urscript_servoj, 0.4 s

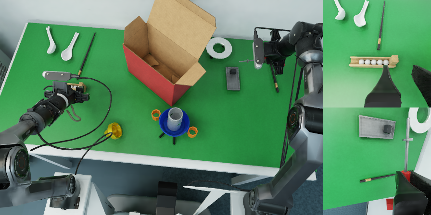R joints -6 116 -103 6 64 -107, 471 -337 145, 31 5 -95, 94 15 31, 14. L joints 10 84 -28 48 -10 -42, 339 332 81, 70 -1 -71, -2 -100 -1, 43. Camera -30 1 861, 38 2 -93, 7 -100 0
servoj([-0.1067, 2.0195, -1.7890, 0.1019, 1.1126, -1.8646]) # right
rq_move(220) # right
servoj([0.1777, 1.4649, -0.4913, 0.8410, -0.1771, -0.7285]) # left
rq_move(145) # left

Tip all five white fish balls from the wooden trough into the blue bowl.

servoj([-0.1362, 2.0933, -1.8899, 0.1044, 1.1725, -1.8316]) # right
rq_move(255) # right
rq_move(147) # left
